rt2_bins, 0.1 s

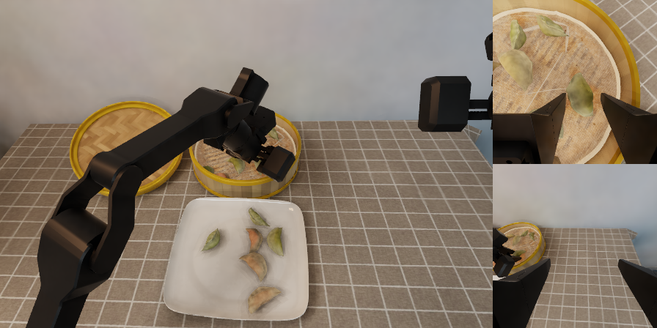R 353 -299 293, 79 1 -62, 0 -100 -2, 86. L 484 -28 61, 36 -35 -86, -64 -76 4, 44. Camera 10 -8 545, 69 2 -72, 0 -100 -3

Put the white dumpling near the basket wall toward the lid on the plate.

0 128 128 128 128 128 128 0 128 132 137 129 126 127 125
